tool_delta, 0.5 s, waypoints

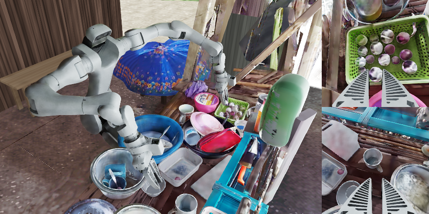R -13 877 728, 39 91 -15, -23 -6 -97, 27. L 446 1015 1546, 27 96 -2, -53 13 -84, 35. Base. Camera 1080, 0 56 83, 100 0 0

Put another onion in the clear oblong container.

R500500500500500500501 L551620380501504497497 B500500500
